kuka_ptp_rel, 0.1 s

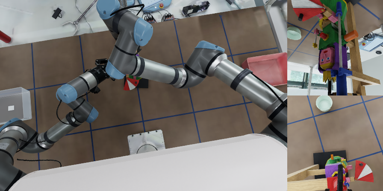R joints 53 0 79 -148 119 151, 538 -8 544, -5 -15 -99, -94 34 -1, 30. L joints -46 -121 -121 -127 -103 154, 504 75 485, 52 -69 -50, 81 59 2, 32. Camera 155 -8 1347, 18 -3 -98, -18 -98 -1

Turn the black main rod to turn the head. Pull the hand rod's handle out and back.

R: PTP_REL {A1 -0.09, A2 -0.19, A3 0.14, A4 0.09, A5 -0.03, A6 0.10}
R: GRIP(30.8)
L: PTP_REL {A1 0.07, A2 -0.18, A3 0.28, A4 -0.10, A5 0.07, A6 0.01}
L: GRIP(31.4)
